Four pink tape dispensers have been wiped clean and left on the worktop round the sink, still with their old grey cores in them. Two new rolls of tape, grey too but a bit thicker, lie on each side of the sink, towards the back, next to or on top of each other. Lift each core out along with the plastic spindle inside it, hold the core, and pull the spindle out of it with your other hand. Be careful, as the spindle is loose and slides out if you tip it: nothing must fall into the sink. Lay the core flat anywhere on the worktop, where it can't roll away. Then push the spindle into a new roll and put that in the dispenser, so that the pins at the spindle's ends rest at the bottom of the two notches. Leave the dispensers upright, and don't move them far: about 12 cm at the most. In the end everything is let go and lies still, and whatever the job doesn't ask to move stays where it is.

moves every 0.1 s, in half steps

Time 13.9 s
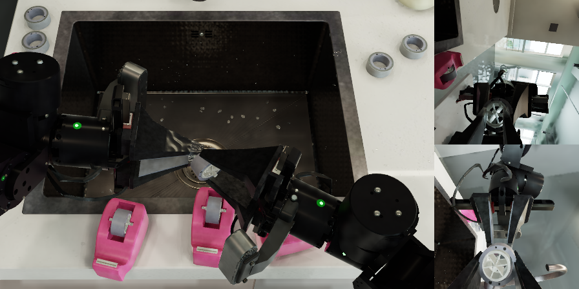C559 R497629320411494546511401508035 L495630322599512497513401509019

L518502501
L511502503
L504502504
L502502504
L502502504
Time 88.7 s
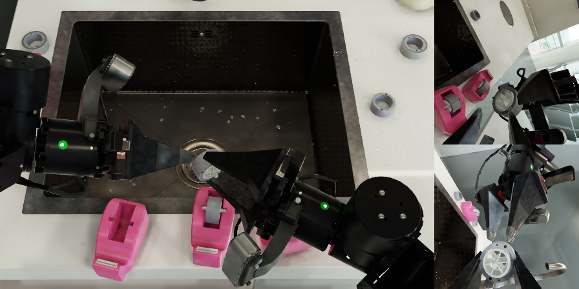C559 R498629319412494546511401508035 L490629321595531509532412464028

L502500507413504461489
L502500504426504468493
L500498503437504473500
L500494500464502482500
L500496497483502492500
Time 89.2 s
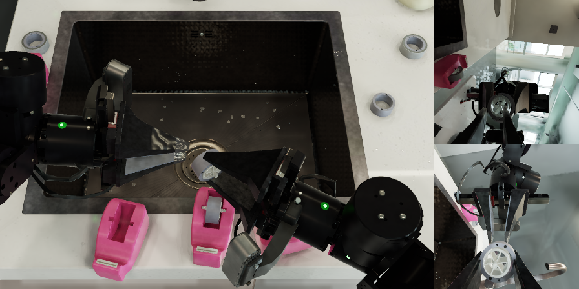C559 R498629319412494546511401508035 L490630323599513499513401507019

L500496494494502497500
L500500494
L500500494
L500500494
L498500496
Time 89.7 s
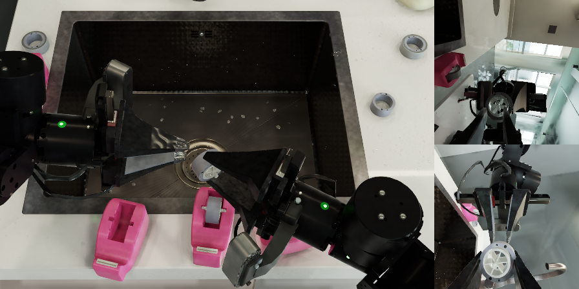C559 R498629319412494546511401508035 L491630323599512498512401509019

hold
hold
hold
L507502498
L513502498
L517500500
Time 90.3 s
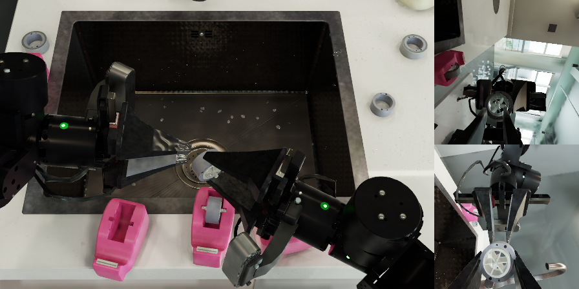C559 R498629319412494546511401508034 L491629322599512497512401509019

L520500502
L521502504
L520504505
L518504504
L518504504
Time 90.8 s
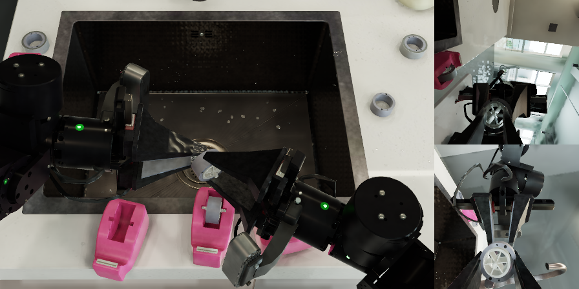C559 R498629319412494546511401508034 L496630322599512497512401509019

L513504504
L506504506
L503502506
L503502506
L503502506501498501481
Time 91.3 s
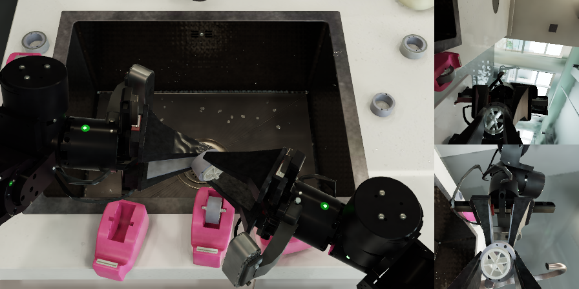C559 R498629319412494546511401508034 L497630322599512498512401509014

L502502504500500500481
L501500501500500500493
hold
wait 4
L495500509
L489500517
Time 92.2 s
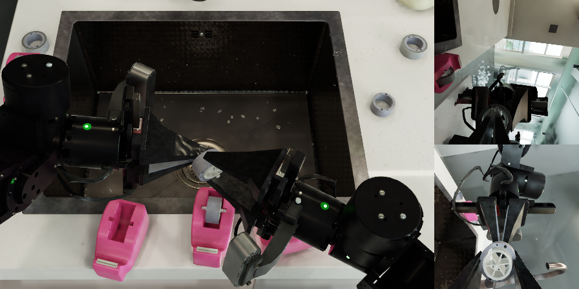C559 R498629319412494547511401508034 L497630323599512498512401509003

L485500522
L482500524
L484500523
L483502520
L490502510
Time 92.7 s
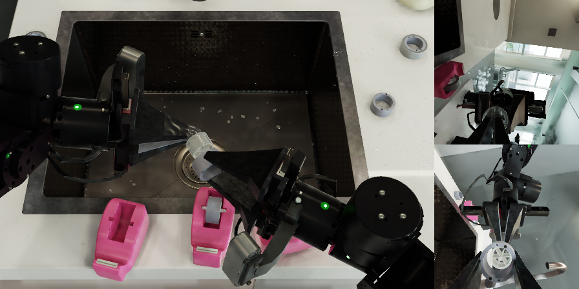C559 R498629319412494547511401508034 L493630329599513499513401510003

L496502499
L498500496
L498500496
L498500496
L498500496
hold
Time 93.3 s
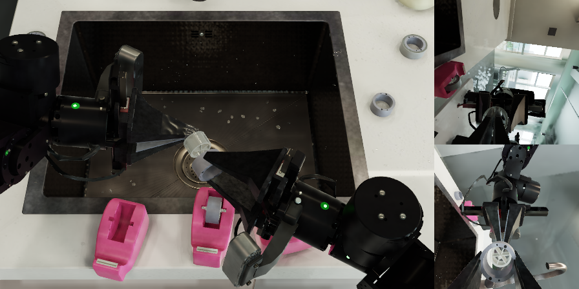C559 R498629319412494546511401508034 L493630329599512498512401509003

hold
hold
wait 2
R515500493
R531502485
R551516499485512505490
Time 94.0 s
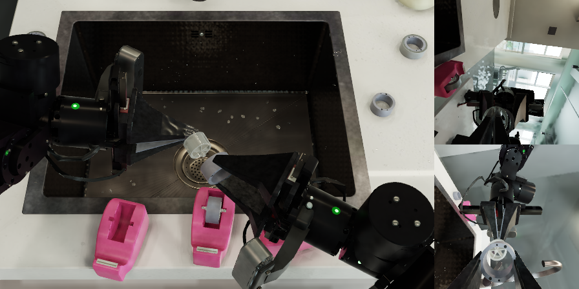C559 R502628317412493547512401508034 L493630329599512498512401509003

R563530516468526511490
R573540537451540517490
R578542549443550523490
R580548555438554524490
R580550555437554523490
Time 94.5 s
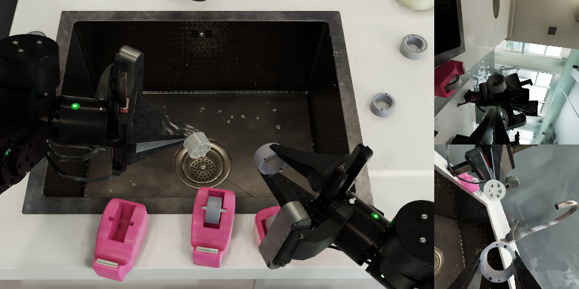C559 R518635325432503573534413535034 L493630329599512498512401509003

R582552553435554524490
R582550550437554525490
R583548549438554524490
R583548549438552524490
R583550546438552524490
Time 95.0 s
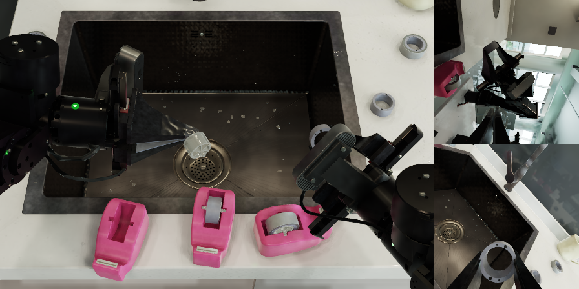C559 R536644337463532587566443549034 L493630329599512498512401509003

R580552543437552525490
R580552541437554525490
R580552538438554524490
R580552535438552524490
R579552534440552525490
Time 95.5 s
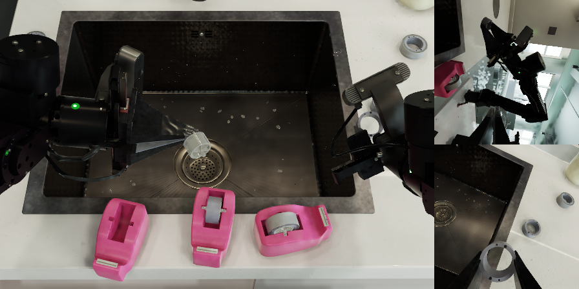C559 R555654348489566574592479532034 L493630329599512498512401509003

R571556530440548525490
R566560527444546524490
R546566513459532516490
R527570504473520511490
R510556496486508506490
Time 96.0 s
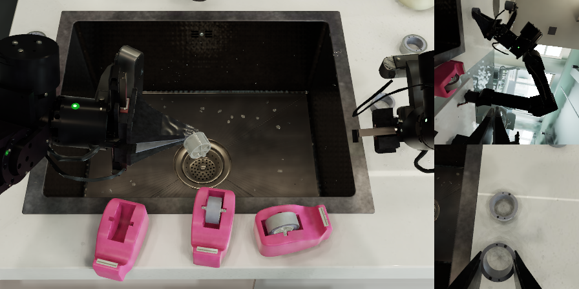C559 R566667353496586552600499509034 L493630329599512498512401509003

R503540497494502503490
R501520499
R503510500
R503506497499500499515
R503506497499500499515
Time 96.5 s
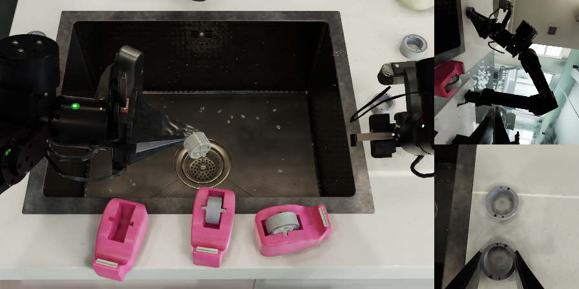C559 R566670354496586551600500508042 L493630329599512498512401509003

R504506496499500499511
R504506496
R503504497
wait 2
R501486496
R501468493
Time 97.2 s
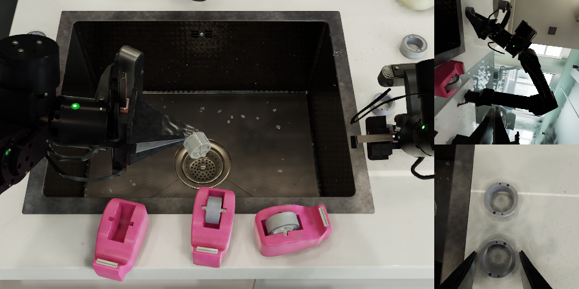C559 R567670353496586550600500508048 L493630329599512498512401509003

R512454522500504500500
R522452552
R537470588501508499500
R542488609499510499500
R545494623500512500510
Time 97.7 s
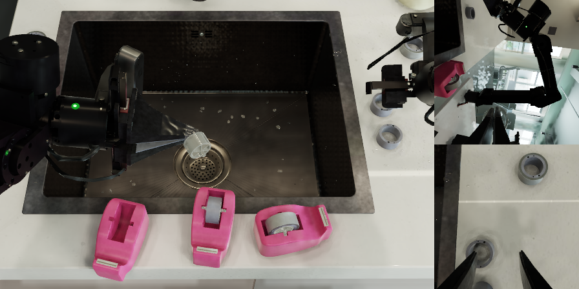C559 R574663372500586552600499501050 L493630329599512498512401509003

R548492623500512500510
R543492608501510501506
R537492594500508500500
R524494567500506500500
R517496546
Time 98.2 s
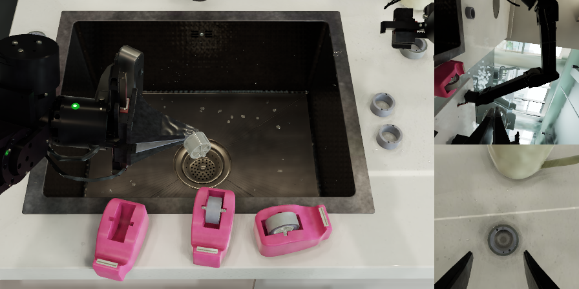C559 R583662396504585553600499494057 L493630329599512498512401509003

R509498520
R503498506
R501496499
R500494500
R500496500
